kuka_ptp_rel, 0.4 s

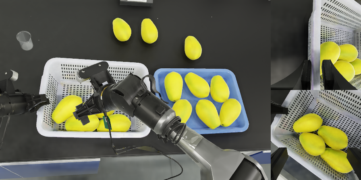R joints 44 94 -79 4 57 11, 264 -14 197, 29 29 -91, 55 -83 -9, 84. L joints -7 87 -40 -59 35 34, 302 150 105, 39 -54 -75, -3 -82 57, 15. Camera -3 -1 859, 42 -17 -89, -6 -99 16

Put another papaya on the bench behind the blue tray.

R: PTP_REL {A1 -0.26, A2 0.05, A3 -0.12, A4 0.15, A5 0.10, A6 -0.24}
L: GRIP(0.0)
